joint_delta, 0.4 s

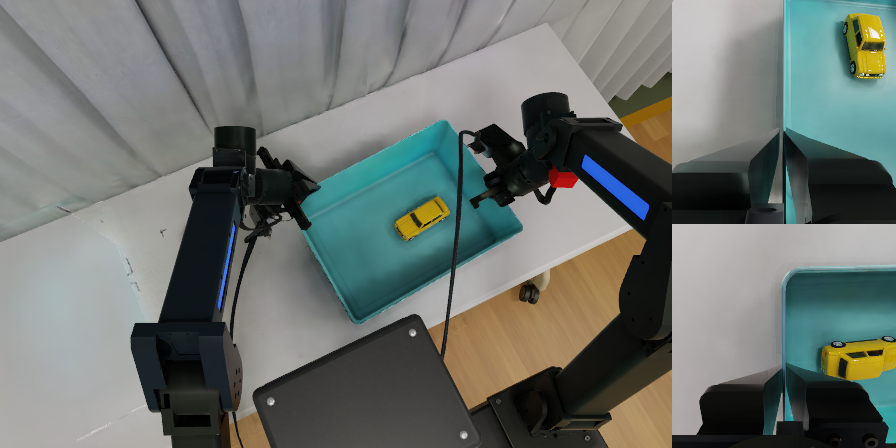R joints -23 113 71 -44 -9 -27, 340 -366 111, 13 9 -99, -8 99 8, 3. L joints -24 150 124 -44 42 -129, 477 -82 117, -1 -71 -70, -99 -9 10, 2. Camera 186 7 844, 28 -12 -95, -40 -92 0

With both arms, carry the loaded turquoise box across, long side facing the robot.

R389515528475484415497 L433594681462506443498
